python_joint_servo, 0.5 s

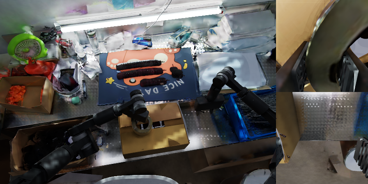R joints -19 48 21 -89 80 103 36, 473 -395 255, -13 -2 -99, 13 -99 0, 73. L joints -132 -110 155 -76 -37 113 -49, 449 8 213, -10 5 -99, -46 -89 0, 25. Camera 53 -19 1314, 47 0 -88, -2 -100 -2
right.servo_j([-0.335, 0.830, 0.363, -1.549, 1.401, 1.805, 0.634])
right.gripper.move(0.073)
left.servo_j([-2.302, -1.919, 2.707, -1.331, -0.646, 1.981, -0.855])
left.gripper.move(0.025)

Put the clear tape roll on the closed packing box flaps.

right.gripper.move(0.072)
left.servo_j([-2.293, -1.915, 2.713, -1.330, -0.641, 1.970, -0.850])
left.gripper.move(0.000)
